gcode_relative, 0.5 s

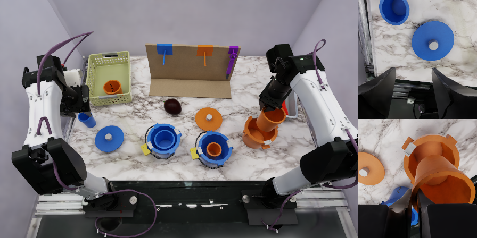R 292 -280 221, 24 -19 -95, -67 -74 -2, 8. L 288 406 199, 33 6 -94, 14 -99 -1, 56. Camera -109 44 852, 49 -1 -87, -1 -100 0

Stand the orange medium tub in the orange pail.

T1 G91 G1 X0.1 Y0.5 Z-3.3 A0.2 B0.0 C0.0 S0.0
T2 G91 G1 X0.0 Y0.0 Z0.0 A0.0 B0.0 C0.0 S55.7
